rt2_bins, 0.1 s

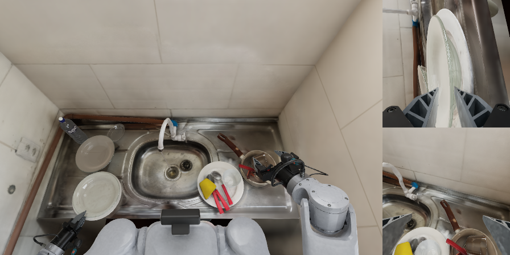R 256 -292 411, 77 24 -59, 30 -96 0, 82. L 123 458 58, 86 -35 -36, -35 11 -93, 18. Camera 8 -23 1082, 48 -2 -88, -2 -100 1

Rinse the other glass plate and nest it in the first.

0 128 128 128 128 128 128 2 128 128 128 128 128 128 209
